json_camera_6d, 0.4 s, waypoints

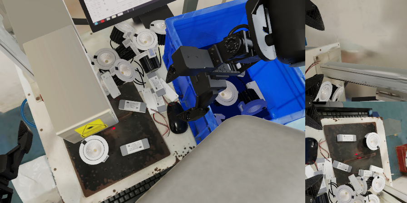R 48 -3 650, -52 38 76, -26 -92 29, 92. L -410 57 683, -19 -80 56, 98 -20 4, 92. Camera 817, 0 -31 -95
{"right": {"position": [0.048, -0.003, 0.650], "rotation": [-0.814, 0.048, -0.578, -0.258, -0.923, 0.286], "gripper": 0.092}, "left": {"position": [-0.410, 0.057, 0.683], "rotation": [-0.078, -0.561, -0.824, 0.979, -0.198, 0.042], "gripper": 0.092}}

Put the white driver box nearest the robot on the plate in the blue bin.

{"right": {"position": [-0.022, 0.101, 0.742], "rotation": [-0.813, 0.032, -0.581, -0.248, -0.922, 0.296], "gripper": 0.092}, "left": {"position": [-0.410, 0.057, 0.683], "rotation": [-0.078, -0.561, -0.824, 0.979, -0.198, 0.042], "gripper": 0.092}}
